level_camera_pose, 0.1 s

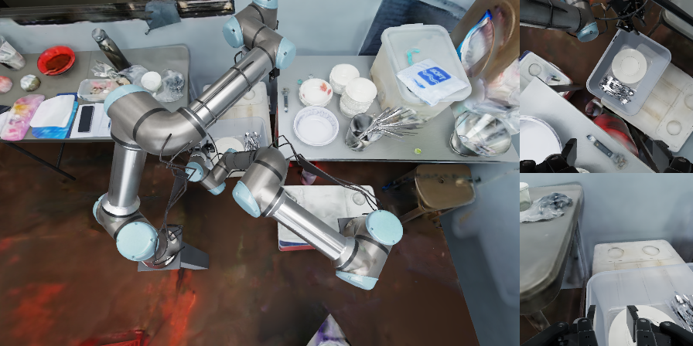R -305 1208 670, -5 59 80, 100 6 3, 39. L 13 819 765, 0 100 0, -61 0 79, 87. Camera 1076, -1 92 38, 100 1 0
R424802418495559580600506503039 L503705441500600500439500579087

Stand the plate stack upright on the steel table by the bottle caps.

R414818411489543590599501512040 L503705441500600500439500579088
